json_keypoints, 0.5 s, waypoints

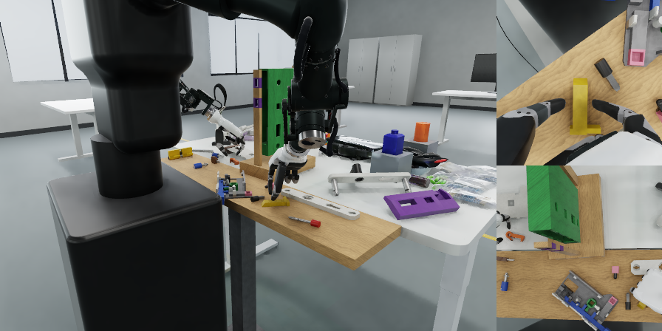R 250 -188 33, -22 13 -97, 48 87 1, 29, tips -3 111 204, -4 161 211, -13 120 143, -34 125 145, -52 130 146. L 394 221 29, -13 -23 -97, 86 -50 0, 32, tips 11 109 207, 12 162 211, 20 120 144, 41 126 145, 59 131 145. Camera -231 -769 348, 55 78 -30, 81 -58 -1
{"right": {"points": [276.7, -203.9, 148.7, 238.1, -209.9, 32.5, 262.1, -166.6, 32.9], "thumb": [-2.8, 110.9, 204.2], "index": [-4.0, 160.9, 210.5], "middle": [-12.7, 120.2, 143.3], "ring": [-33.8, 124.7, 144.7], "little": [-51.8, 130.4, 146.1]}, "left": {"points": [409.4, 248.0, 144.5, 416.5, 207.8, 28.7, 371.2, 234.2, 28.6], "thumb": [10.6, 108.6, 206.6], "index": [12.3, 161.5, 211.5], "middle": [20.2, 119.7, 144.0], "ring": [40.6, 125.6, 145.0], "little": [58.5, 130.8, 145.5]}}

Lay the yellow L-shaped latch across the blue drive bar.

{"right": {"points": [274.2, -201.4, 128.1, 233.9, -210.4, 12.0, 261.1, -161.1, 12.4], "thumb": [-2.9, 111.1, 204.1], "index": [-4.0, 160.7, 210.4]}, "left": {"points": [409.5, 248.2, 144.5, 418.8, 206.5, 28.7, 368.9, 235.6, 28.6], "thumb": [10.6, 109.4, 206.4], "index": [12.2, 160.9, 211.2]}}
